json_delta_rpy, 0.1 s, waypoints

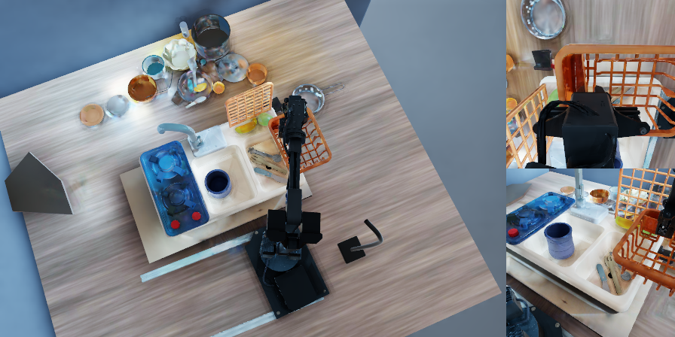R 265 -148 140, 5 -3 -100, -100 4 -5, 13. Camera -27 76 1131, 23 -9 -97, -41 -91 -1

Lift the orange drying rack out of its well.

{"arm": {"position": {"x": 5.8, "y": -35.6, "z": 0.0}, "rotation": {"roll": 0.8, "pitch": -0.4, "yaw": -2.3}, "grip": 0.00}}
